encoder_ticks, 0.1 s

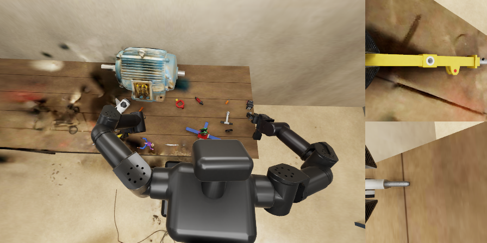R joints -39 -62 72 -84 90 -17 25, 482 -399 52, 57 -4 -82, 6 100 0, 41. L joints -76 51 -134 -85 -137 -63 17, 256 558 23, -20 50 -84, 92 40 2, 16. Camera 50 92 1179, 29 2 -96, 8 -100 0
1604,1338,2865,1089,3068,1859,2332,41,1179,2626,522,1083,489,1334,2243,16

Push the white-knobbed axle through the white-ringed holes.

1598,1368,2869,1133,3078,1858,2316,40,1179,2626,522,1083,489,1334,2243,0
